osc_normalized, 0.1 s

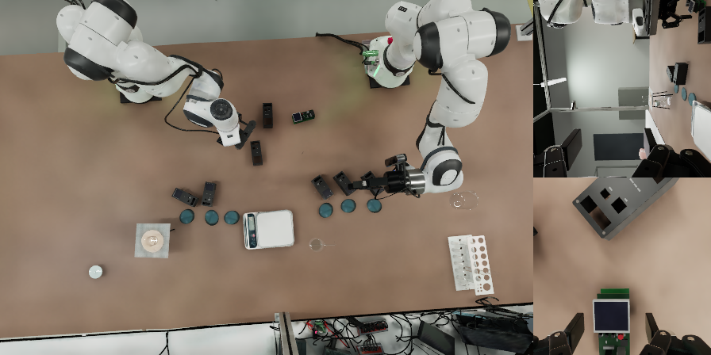R 228 -154 28, -2 0 -100, 82 -57 -1, 70. L 497 259 289, 2 -100 0, 1 0 -100, 68. Camera 584 -39 1525, -11 1 -99, 7 100 0

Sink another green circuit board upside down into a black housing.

[0.000, 0.000, 0.000, 0.000, 0.000, 0.000, -0.59, 0.000, 0.000, 0.000, 0.000, 0.000, 0.000, -0.56]
